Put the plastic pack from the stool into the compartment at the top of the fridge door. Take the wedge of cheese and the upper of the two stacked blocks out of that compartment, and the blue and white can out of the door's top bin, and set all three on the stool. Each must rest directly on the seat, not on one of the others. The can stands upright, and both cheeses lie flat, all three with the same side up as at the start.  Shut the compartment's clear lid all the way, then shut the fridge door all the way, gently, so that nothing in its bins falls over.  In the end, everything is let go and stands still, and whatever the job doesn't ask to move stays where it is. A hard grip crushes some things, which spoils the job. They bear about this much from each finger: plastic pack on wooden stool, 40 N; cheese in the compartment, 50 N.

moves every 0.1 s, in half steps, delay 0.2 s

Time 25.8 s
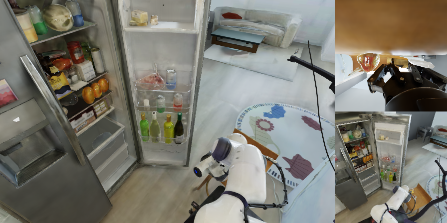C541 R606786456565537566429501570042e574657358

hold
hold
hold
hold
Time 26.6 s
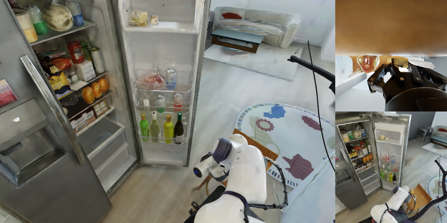C541 R606787455565537566429500570042e575658358

R498498499500500500538
R495482494498500499529
R492464493498500499521
R490432486498500501512
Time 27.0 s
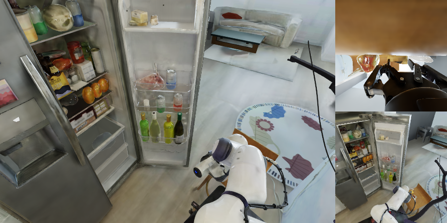C541 R606786456566536566429500570071e575657358

R488404478
R501392456492504506500e546358500
R516390436488508511500e562346488
R537418413481510515500
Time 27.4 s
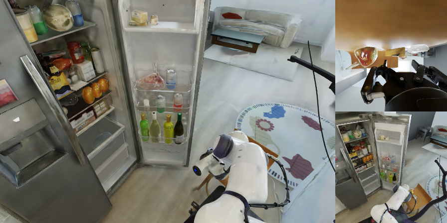C541 R604779457565535567428500570087e576651359

R551442396478512518500
R554468391475512521500
R546482397476512522500e569416459
R532488418480510519500e560438462
